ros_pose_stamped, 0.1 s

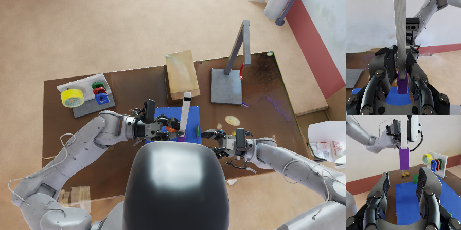R 333 -94 318, 3 97 24, 100 0 -9, 46. L 340 -13 393, 5 -99 9, -100 -5 9, 12. Camera 74 -3 1224, 35 2 -93, 10 -99 1
right_pose: {position: {x: 0.3327, y: -0.0943, z: 0.3181}, orientation: {x: -0.462, y: -0.410, z: -0.537, w: 0.575}}
right_gripper: {position: 0.0465}
left_pose: {position: {x: 0.3404, y: -0.0133, z: 0.3926}, orientation: {x: 0.509, y: -0.442, z: 0.513, w: 0.531}}
left_gripper: {position: 0.0125}

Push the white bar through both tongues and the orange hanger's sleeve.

right_gripper: {position: 0.0476}
left_pose: {position: {x: 0.3412, y: -0.0194, z: 0.3996}, orientation: {x: 0.504, y: -0.444, z: 0.509, w: 0.538}}
left_gripper: {position: 0.0000}
